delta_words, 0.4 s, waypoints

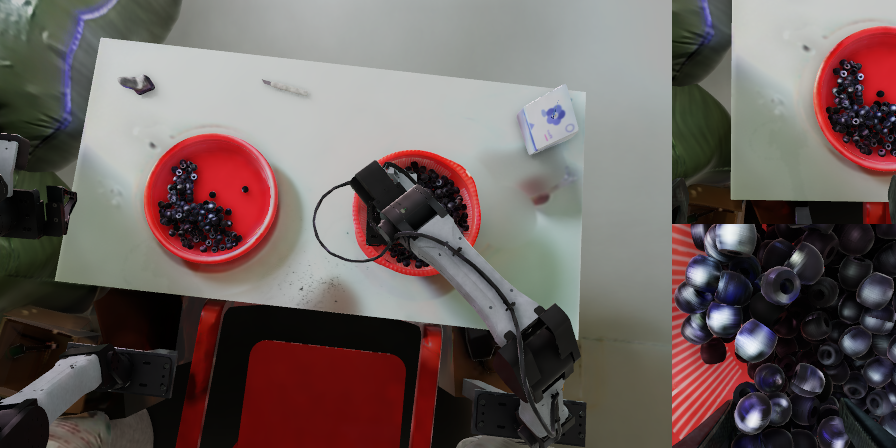R 103 980 159, 1 100 8, 100 0 -5, 51. L -431 753 173, 3 88 47, 100 1 -8, 98. Camera 1060, 0 98 17, 100 0 0

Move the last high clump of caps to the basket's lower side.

R right 2 down 6 near 4 tipnear 1 cw 1 close 5 L right 0
